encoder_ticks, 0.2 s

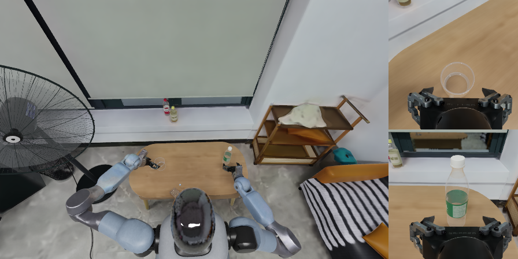R joints -67 40 19 115 63 -32 30, 533 -321 130, 82 1 -57, 1 -100 0, 103. L joints -21 -24 68 -92 -71 40 15, 558 282 118, 39 -32 -87, -64 -77 0, 103. Camera -84 5 1325, 63 -3 -77, -4 -100 1
1290,2504,2268,3358,2761,1687,2390,103,1808,1774,2827,1003,1239,2504,2219,103

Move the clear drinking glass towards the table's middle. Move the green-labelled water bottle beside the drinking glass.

1383,2497,2193,3301,2781,1697,2395,103,1837,1734,2835,1043,1234,2478,2202,103
